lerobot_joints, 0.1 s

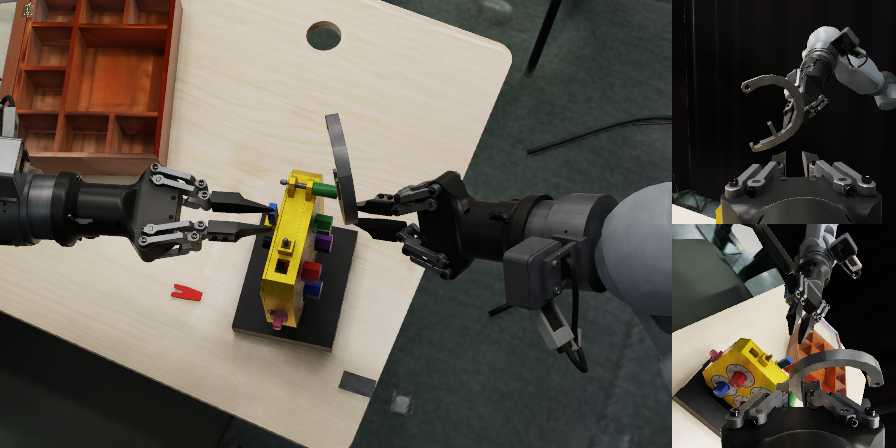R joints -10 61 -24 104 -1 -1 -63, 415 146 261, 1 84 -54, 58 43 69, 13. L joints 138 1 -65 -98 -82 -37 55, 380 228 249, 36 -93 -4, -93 -36 7, 19. Camera 108 33 1015, 35 15 -92, 40 -92 0
{"right_j1.pos": -10.4, "right_j2.pos": 60.6, "right_j3.pos": -23.7, "right_j4.pos": 104.2, "right_j5.pos": -0.8, "right_j6.pos": -0.9, "right_j7.pos": -63.4, "right_grip.pos": 15, "left_j1.pos": 137.9, "left_j2.pos": 0.9, "left_j3.pos": -65.1, "left_j4.pos": -97.8, "left_j5.pos": -82.4, "left_j6.pos": -37.4, "left_j7.pos": 54.8, "left_grip.pos": 21}

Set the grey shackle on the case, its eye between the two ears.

{"right_j1.pos": -10.4, "right_j2.pos": 60.6, "right_j3.pos": -23.7, "right_j4.pos": 104.2, "right_j5.pos": -0.8, "right_j6.pos": -0.9, "right_j7.pos": -63.4, "right_grip.pos": 0, "left_j1.pos": 140.0, "left_j2.pos": -0.6, "left_j3.pos": -63.0, "left_j4.pos": -102.6, "left_j5.pos": -88.0, "left_j6.pos": -42.4, "left_j7.pos": 51.7, "left_grip.pos": 30}
